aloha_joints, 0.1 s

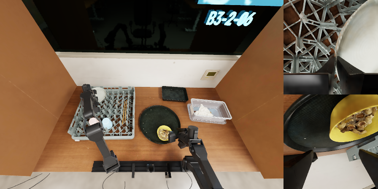R joints 0 36 15 -22 -21 175, 224 -183 98, 68 36 -64, -32 93 19, 75. L joints 26 116 99 -48 4 -82, 445 450 135, 41 13 -90, 86 27 43, 2. Camera -77 79 901, 63 -2 -78, 0 -100 2
[0.458, 2.025, 1.728, -0.836, 0.063, -1.436, 0.02, -0.001, 0.621, 0.259, -0.390, -0.367, 3.060, 0.87]

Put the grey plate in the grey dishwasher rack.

[0.457, 2.026, 1.723, -0.830, 0.058, -1.442, 0.00, 0.000, 0.637, 0.246, -0.358, -0.369, 3.066, 0.41]
